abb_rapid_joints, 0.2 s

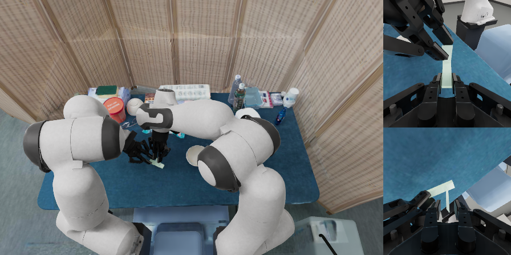R joints 26 18 11 -119 25 113 21, 335 119 153, -53 15 -83, -61 -75 26, 26. L joints -22 16 33 -142 -53 104 119, 343 164 107, -31 -76 -57, -93 38 0, 18. Camera -89 -47 1122, 52 1 -85, 3 -100 1
T_ROB_R: MoveAbsJ [26.3,18.2,11.4,-119.0,24.5,113.3,21.4], vmax, fine, tool0;
T_ROB_R: g_MoveTo 25.9;
T_ROB_L: MoveAbsJ [-21.6,16.3,32.9,-142.2,-52.9,104.1,118.6], vmax, fine, tool0;
T_ROB_L: g_MoveTo 17.5;

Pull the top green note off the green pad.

T_ROB_R: MoveAbsJ [26.4,18.4,11.6,-119.6,24.7,114.3,21.1], vmax, fine, tool0;
T_ROB_R: g_MoveTo 23.1;
T_ROB_L: g_MoveTo 0.3;
